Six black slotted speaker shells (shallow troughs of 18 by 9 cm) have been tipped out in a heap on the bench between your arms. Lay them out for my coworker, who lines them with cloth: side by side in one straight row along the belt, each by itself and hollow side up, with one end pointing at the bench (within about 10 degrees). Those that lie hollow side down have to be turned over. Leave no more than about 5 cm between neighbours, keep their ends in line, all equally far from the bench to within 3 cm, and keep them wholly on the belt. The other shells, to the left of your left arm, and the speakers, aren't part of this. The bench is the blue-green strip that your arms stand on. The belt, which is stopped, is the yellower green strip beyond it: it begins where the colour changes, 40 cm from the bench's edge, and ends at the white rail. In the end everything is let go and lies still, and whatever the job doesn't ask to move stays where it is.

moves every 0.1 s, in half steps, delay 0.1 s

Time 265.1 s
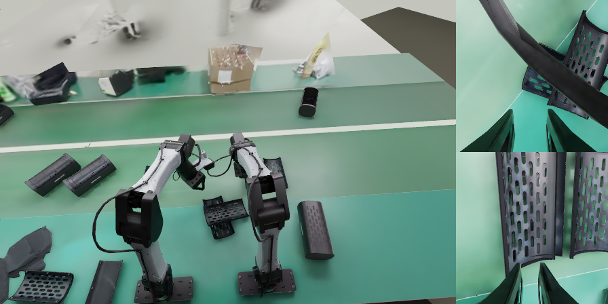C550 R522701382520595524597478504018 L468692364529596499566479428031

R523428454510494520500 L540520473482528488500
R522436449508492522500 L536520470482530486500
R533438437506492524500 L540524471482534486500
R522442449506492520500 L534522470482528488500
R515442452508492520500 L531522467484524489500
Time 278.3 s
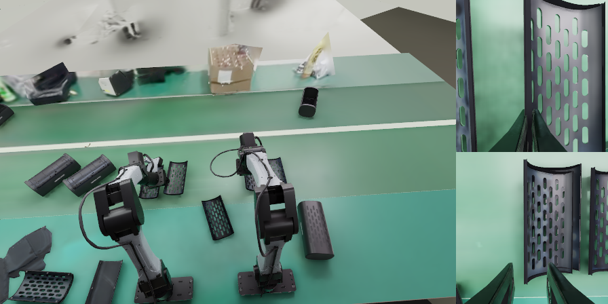C550 R515699388497592539600500507032 L423714385535584542592460503006

R495520524505502497500 L490542508496494501494
R497516518 L493540507496496501494
R497518514 L493540505496496501494
R499520514 L493540503496496501494
R501520515 L494540501494498501494
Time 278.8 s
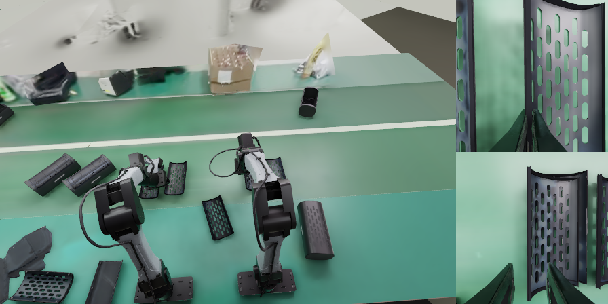C550 R514701391497591541600500507032 L423715385535583543591460505006

R501522515 L493540503494498501494
R502516511 L493536503495498503494
R500512508 L493534505
R501510506 L493532503
R503510505 L493530503
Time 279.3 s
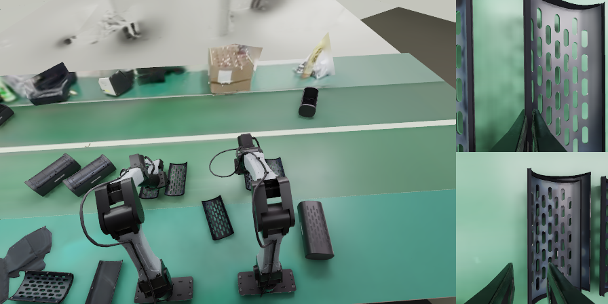C550 R513703392497591541600500507032 L422717386535583543591460505006

R501510504 L493530503493498503494
R502510502 L493530503493498503494
R502508502 L494526501
R502506500 L493514503
L495502505
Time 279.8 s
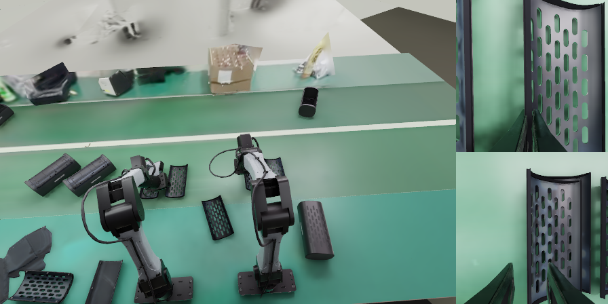C550 R513704393499591541600498507032 L422720385534584541591460506006

L495500505
L497500504
L497500504
L497500504
R500502498 L495500503
L497500504
R500502498
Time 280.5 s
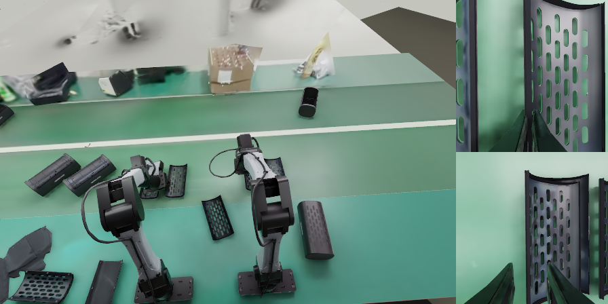C550 R514704393499591542600498506032 L422720386533585541592461507006

hold
hold
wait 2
R497514506502500502500 L500500498500500498514
R495526513503500505500 L500500498500500498512
R495548524505500507500 L497490493500500500509
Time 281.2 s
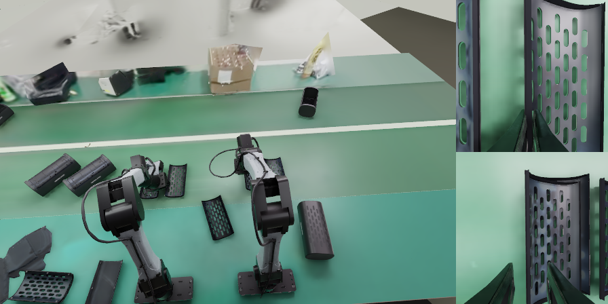C550 R514705394499591542600498506032 L421721386533585541592461507017

R494564529504500509500 L496478489
R493556525502498509500 L490452478499502504500
R493540523504498509500 L485426464498502510500
R494520519505498507500 L483412460500502512500
R498510512505500505500 L485392452500504518500
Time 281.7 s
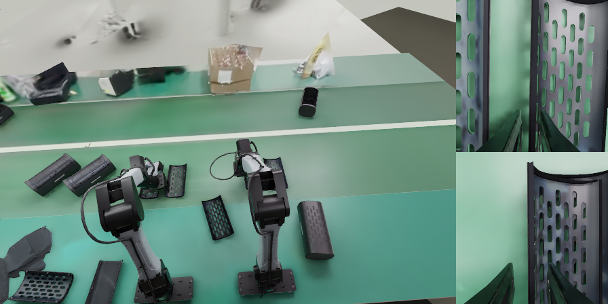C550 R512714398498591542600499507032 L419718383530587539593464510017

R501510504 L489390443500506522500
R502510500499500504500 L491394433497506524500
R502510498 L495420440494506519500
R503510496 L499426435494506519500
R502506498 L500428427492506521500
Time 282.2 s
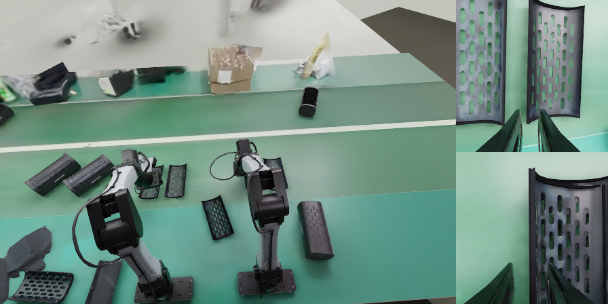C550 R512715398498590543600499507032 L417703376519590539596475510017

R502504498 L500418416491508523500
R502504498 L502428429494508519500
R502504498 L502434427494508519500
R502504498 L503440431493506517500
R500504498 L503438431493506517500
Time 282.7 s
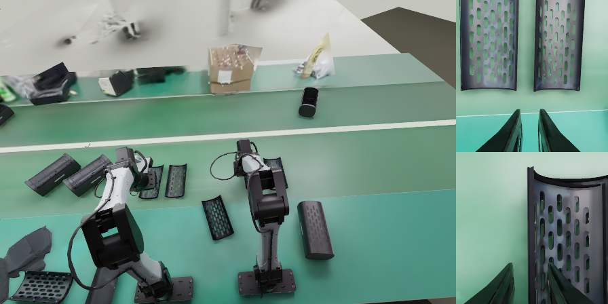C550 R513715398497590543600500506032 L415693366509593535599487510017

R498504498 L504440438495506515500
R498504498 L506446446497508514500
R500504498 L509456455498508512500
L510460461498508510500
L509462465498508510500
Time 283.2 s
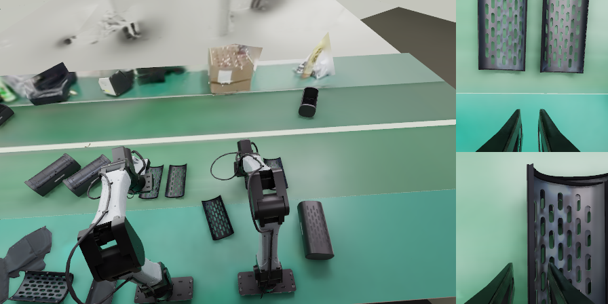C550 R512716398496590542600501507032 L414687360502594533599494510017

L508460467500508508500
L508460467500508508500
L511460465500508508500
L510460467500508508500
L510464469501508506500
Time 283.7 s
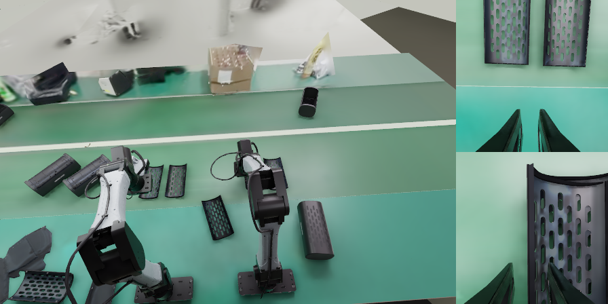C550 R513716398496590542600501507032 L414684358499595531599498510017

L509468473501506504500
L510472478501506504500
L510474480503506505500
L510474482504506503500
L510474482504506503500
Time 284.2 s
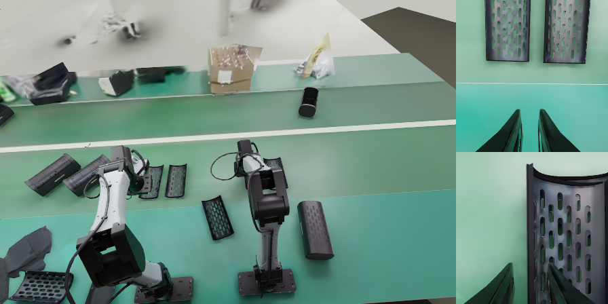C550 R513716398496590542600501507032 L414682357498595531600499509017

L509478483502506502500
L506488489
L505498495
hold
hold
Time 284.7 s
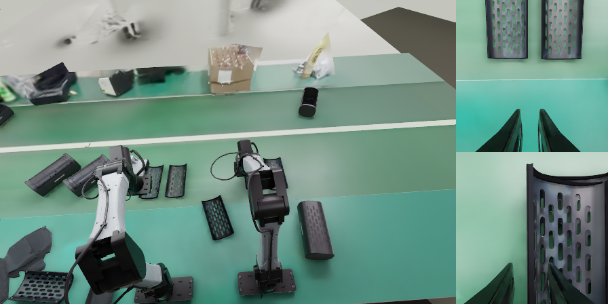C550 R513716398496590542600501507032 L415680354498595532600500507017

hold
hold
R500500500500500500468
R500500500500500500468
R500500500500500500487
R500500500500500500495
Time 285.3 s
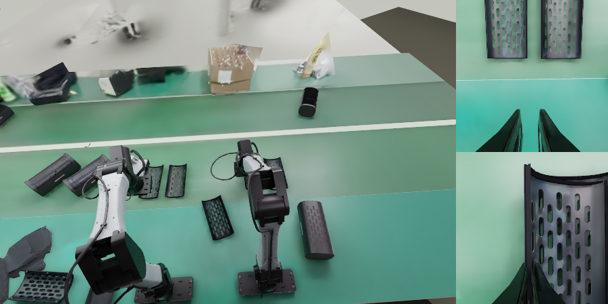C550 R513716398496590542600501507007 L415680354498595532600500506017

R500500500500500500495
R500500500500500500495
R500488500
R500476500500500498495
R500454500500500488495
R500432500500500478495
R498428500501500472494
R494430499504500470494
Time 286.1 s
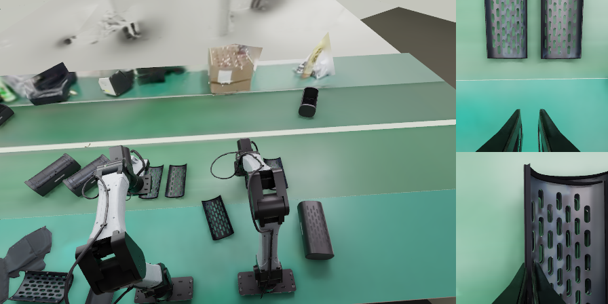C550 R513713398501591541600496506007 L415680354498595532600500506017

R495446495503500476494
R503452496503502482494
R508454502504502489494
R505454505506502491494
R503454507507502493494
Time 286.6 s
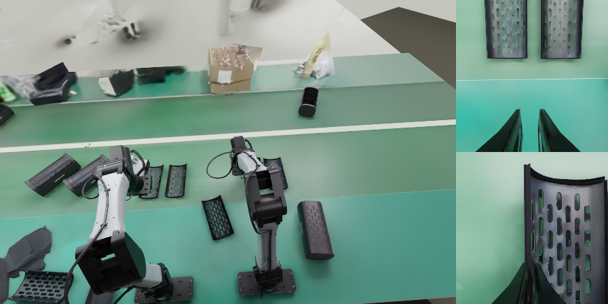C550 R512712397508592539599489507007 L415680354498595532600500506017

R502456509507502493494
R501460506507500495494
R497468504507500497494
R498476500
R498486502
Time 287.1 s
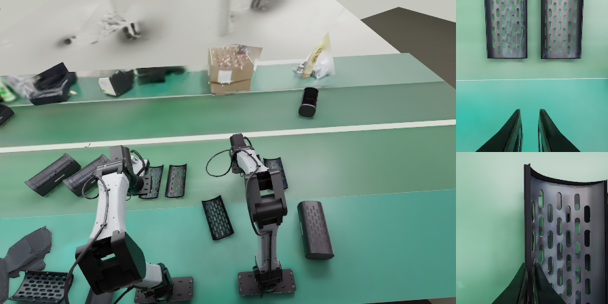C550 R513707398511590542599485506007 L415680354498595532600500506017

hold
hold
R500504500
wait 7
R486506499500500498494 L515506497499498496514
R470508498499500496494 L530512492497496493514
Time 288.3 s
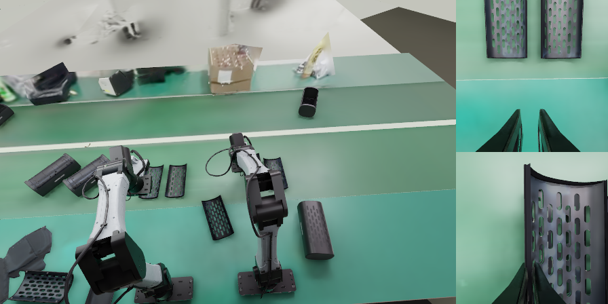C550 R513706398511590543599485506007 L416680354498595531600500506023

R445512498500500492494 L554522484494494489508
R431514497500502490494 L569522479495490485500
R429520496498504487495 L574516476497486483500
R436534494495508485495 L576512474498484481500
R441542490491510482494 L580512477498482479500
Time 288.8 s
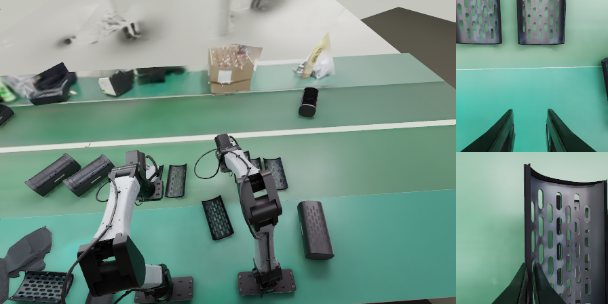C550 R497704398512588547598481510007 L428687349504597524600494508030

R443544489491512482494 L584516476496482477500
R463538489491510484494 L564510484498484479500
R472544488493510482494 L564510484498484479500
R476552487492510480494 L570510485498482477500
R471562490492510478494 L586518478497484475500
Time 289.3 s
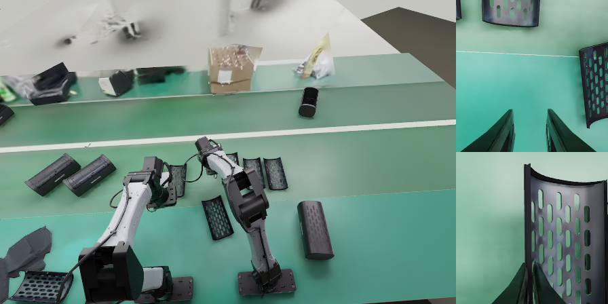C550 R486707397518587546596475509007 L442691345511597520598486514030

R480558490492510480494 L569510483498486477500
R490558488493508484494 L565516488496482477500
R504556491495508485494 L569520491495482475500
R507558493494508487494 L580530487493482472500
R509558494494508487494 L565522490495484475500
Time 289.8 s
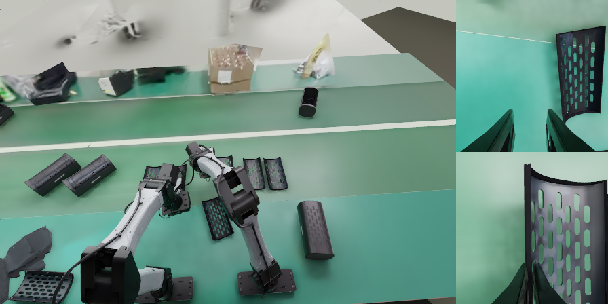C550 R480712396524586545595469508007 L455698340520597516595477520030

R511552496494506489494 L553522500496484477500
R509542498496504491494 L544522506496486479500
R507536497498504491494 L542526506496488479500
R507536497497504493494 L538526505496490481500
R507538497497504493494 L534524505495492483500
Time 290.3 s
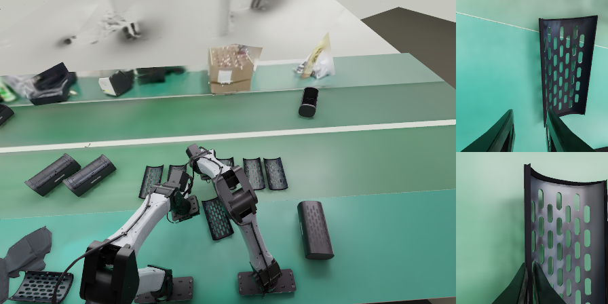C550 R481715396526586544594468508007 L462703339527595515591470527030

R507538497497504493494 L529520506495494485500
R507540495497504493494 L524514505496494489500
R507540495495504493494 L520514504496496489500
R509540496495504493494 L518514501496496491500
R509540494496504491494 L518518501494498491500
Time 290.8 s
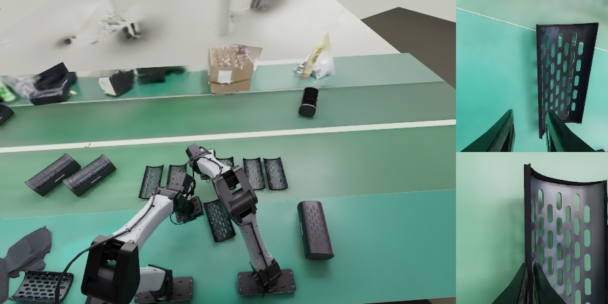C550 R480715397526586545594468507007 L465706340530594516589466529030

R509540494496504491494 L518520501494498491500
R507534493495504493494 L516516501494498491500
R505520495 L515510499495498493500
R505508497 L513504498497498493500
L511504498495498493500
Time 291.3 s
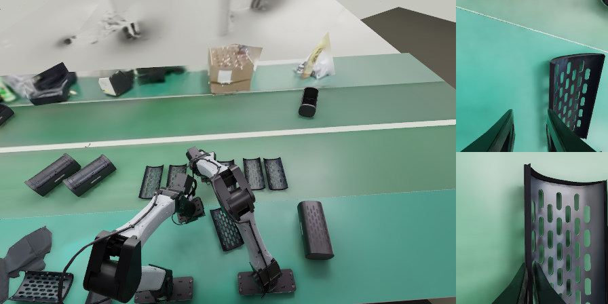C550 R481720396529586542594465506007 L466708340531594516589465530030

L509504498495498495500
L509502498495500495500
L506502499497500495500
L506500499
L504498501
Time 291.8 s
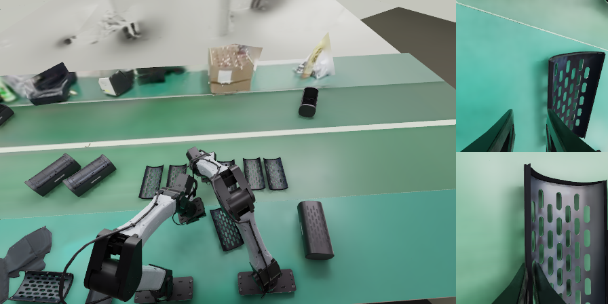C550 R482720396530586542593465506007 L467709340533593514588464531030

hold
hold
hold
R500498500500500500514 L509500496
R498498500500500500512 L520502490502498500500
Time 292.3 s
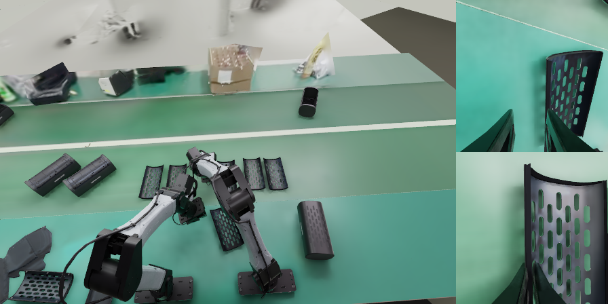C550 R482720396530586542593465506008 L468709340534593514588463531030

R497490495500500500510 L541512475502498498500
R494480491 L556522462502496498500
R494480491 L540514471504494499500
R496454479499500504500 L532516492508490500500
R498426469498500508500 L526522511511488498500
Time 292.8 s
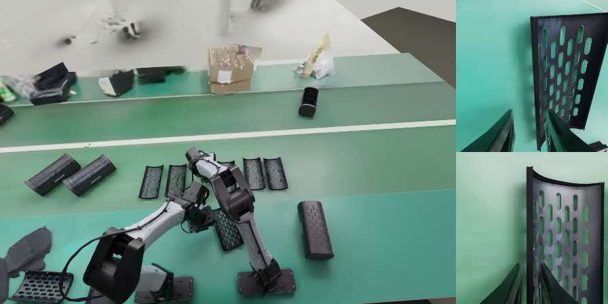C550 R481720395530586543593465506018 L478714332536593509588463530030

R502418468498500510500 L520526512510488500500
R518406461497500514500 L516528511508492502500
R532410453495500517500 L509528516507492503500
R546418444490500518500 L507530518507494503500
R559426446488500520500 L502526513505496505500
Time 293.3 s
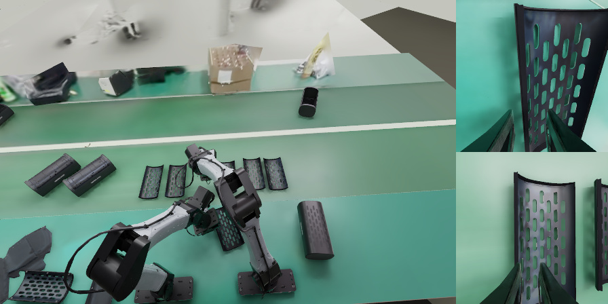C550 R483707389525587543595470506018 L482719332538592512586460533030

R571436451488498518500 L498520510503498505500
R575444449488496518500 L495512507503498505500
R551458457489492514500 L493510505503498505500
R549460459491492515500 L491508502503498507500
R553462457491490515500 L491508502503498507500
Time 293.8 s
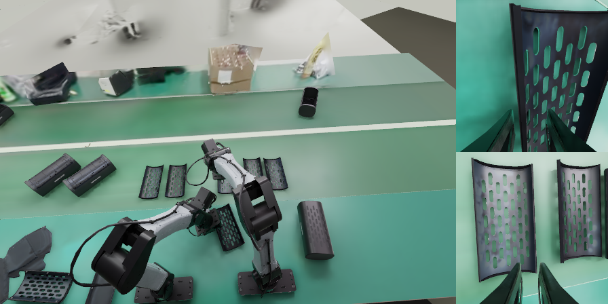C550 R497698383520590540597477503018 L483721333538592513586460533030

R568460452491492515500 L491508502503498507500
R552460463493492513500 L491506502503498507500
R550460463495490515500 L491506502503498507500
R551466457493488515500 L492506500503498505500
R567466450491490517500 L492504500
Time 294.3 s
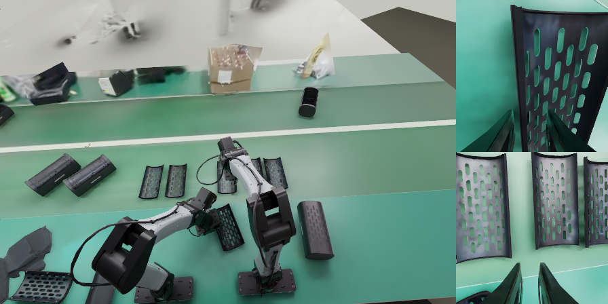C550 R510694377515592537599483503018 L483721333537592513586461533030

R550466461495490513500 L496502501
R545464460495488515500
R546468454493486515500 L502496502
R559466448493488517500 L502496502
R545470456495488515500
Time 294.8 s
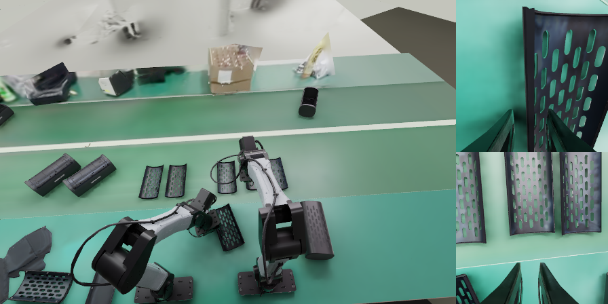C550 R525689372510593535599489501018 L482722333535593514586462534030

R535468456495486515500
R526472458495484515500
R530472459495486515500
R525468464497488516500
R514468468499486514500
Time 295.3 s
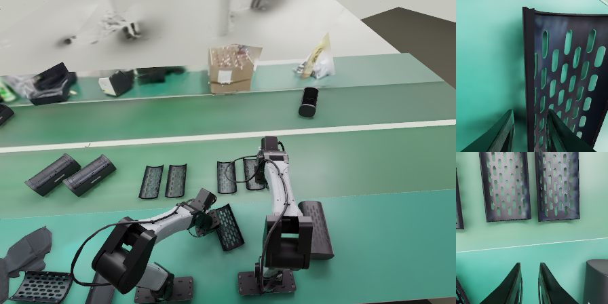C550 R536686367507595532600493501018 L482722333535593514586462534030

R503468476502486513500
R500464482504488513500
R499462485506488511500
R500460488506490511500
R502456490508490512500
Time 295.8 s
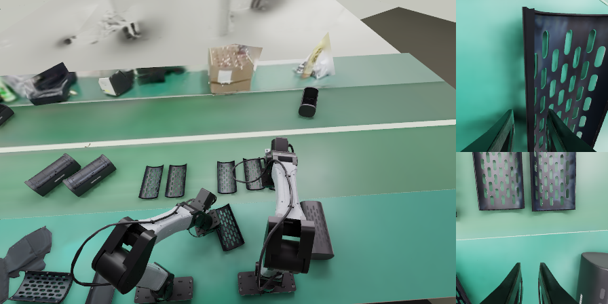C550 R539686363503596528600496503018 L482722333535593514586462534030

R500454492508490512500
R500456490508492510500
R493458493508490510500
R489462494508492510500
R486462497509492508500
